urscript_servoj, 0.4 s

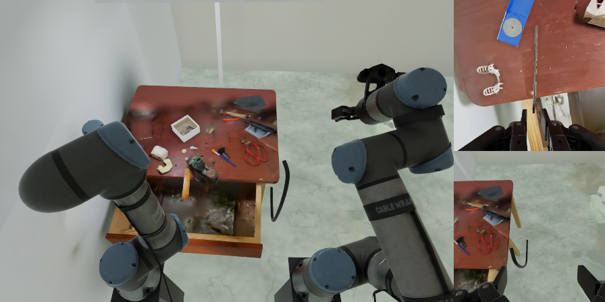R joints -73 -53 -112 -77 82 17, 374 -368 439, 50 0 -87, -2 -100 -2, 88. L joints -52 -97 -132 -40 90 50, 405 452 32, 0 0 -100, -21 -98 0, 22. Camera -171 -31 1068, 56 3 -83, 3 -100 -2
servoj([-1.2695, -0.9241, -1.9464, -1.3408, 1.4259, 0.2915]) # right
rq_move(0) # right
servoj([-0.9107, -1.7006, -2.3091, -0.7021, 1.5689, 0.8718]) # left
rq_move(190) # left

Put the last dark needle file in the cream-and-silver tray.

servoj([-0.9108, -1.7559, -2.3331, -0.6219, 1.5690, 0.8104]) # left
rq_move(191) # left
